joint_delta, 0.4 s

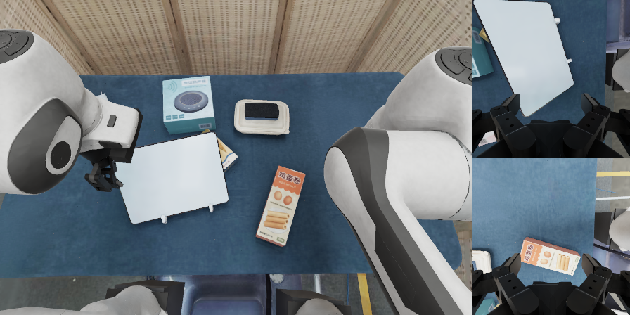R joints 1 -40 1 -154 -1 112 46, 324 -248 294, -3 -3 -100, -100 -1 3, 85. L joints -1 -40 -1 -154 -1 113 45, 327 238 289, -2 -1 -100, -100 3 2, 85. Camera 137 -19 826, 38 2 -92, 6 -100 0

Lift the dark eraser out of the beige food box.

L490562484517490548482467
